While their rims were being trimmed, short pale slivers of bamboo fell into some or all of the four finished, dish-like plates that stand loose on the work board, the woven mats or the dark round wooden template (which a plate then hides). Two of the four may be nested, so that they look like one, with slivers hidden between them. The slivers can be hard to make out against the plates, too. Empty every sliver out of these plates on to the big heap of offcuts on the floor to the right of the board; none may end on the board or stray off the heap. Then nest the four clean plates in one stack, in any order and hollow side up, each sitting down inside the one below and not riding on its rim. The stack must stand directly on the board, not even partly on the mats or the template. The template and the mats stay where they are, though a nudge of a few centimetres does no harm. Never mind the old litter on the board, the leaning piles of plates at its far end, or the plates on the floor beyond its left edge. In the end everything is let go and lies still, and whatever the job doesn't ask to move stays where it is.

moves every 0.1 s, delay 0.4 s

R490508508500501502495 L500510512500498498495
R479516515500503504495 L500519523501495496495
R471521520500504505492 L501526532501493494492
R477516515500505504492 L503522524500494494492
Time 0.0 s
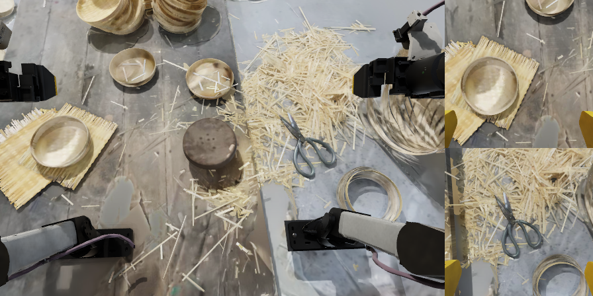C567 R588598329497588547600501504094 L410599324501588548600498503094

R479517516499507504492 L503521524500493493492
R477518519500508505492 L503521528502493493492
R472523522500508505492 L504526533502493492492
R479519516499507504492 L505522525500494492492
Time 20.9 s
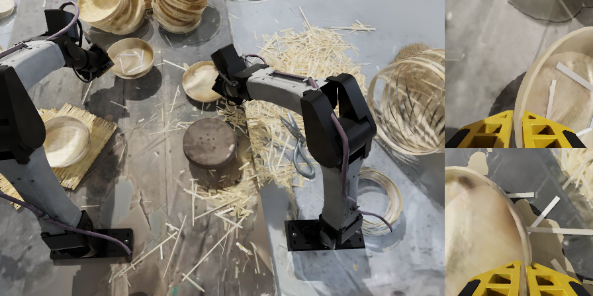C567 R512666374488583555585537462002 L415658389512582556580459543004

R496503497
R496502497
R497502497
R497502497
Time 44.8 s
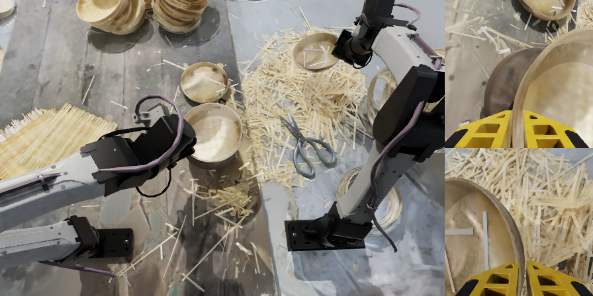C567 R606645395517582554590509457004 L482641316522576561585455526006

R530495502497503473500 L490517500501496506500
R525495499497503471500 L490517500501496506500
R515495496497502471500 L490516501501496506500
R506501489494502471500 L490516501501496506500
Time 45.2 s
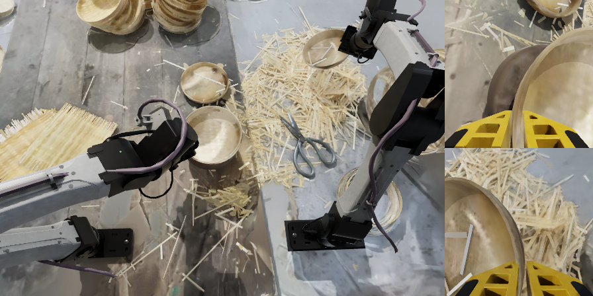C567 R613643398531579553590494457004 L482643316521576561585455527006

R501502483492502471500 L491513501500496505500
R500494483494503471500 L494507501501497503500
R499488482495503470500 L497502501
R497483482496503470500
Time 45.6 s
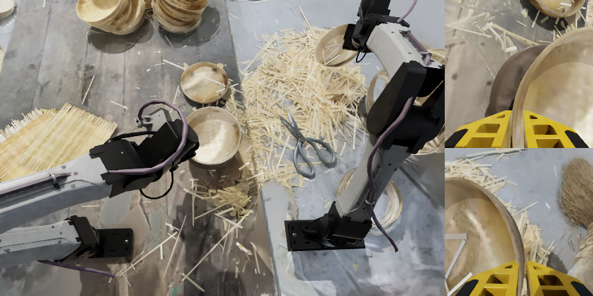C567 R619640401552566553584469455004 L481645316519577562586457527006

R494481482496504470500
R492481482496504470500
R489483482495504470500
R487488481492505470500
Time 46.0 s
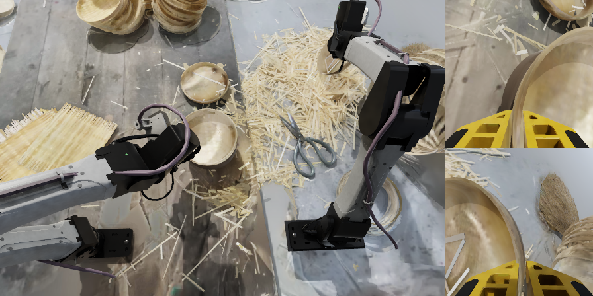C567 R616642400569551551572445458004 L479647316514577563587460530006

R485494482490505470500
R483504483487505470500
R484518484482506471500
R484527485477506472500
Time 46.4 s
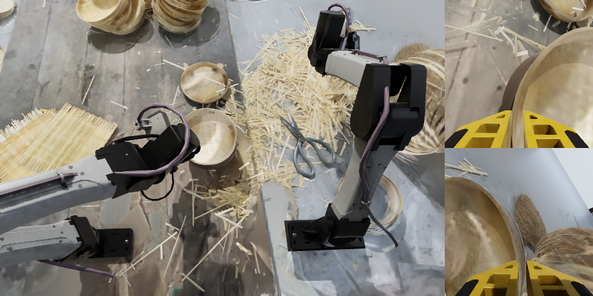C567 R610637399581526552552428454004 L479647317514576563586460530006

R489525488476505480500
R493519490477503488500
R487502490485501501500
R478489489492499512500
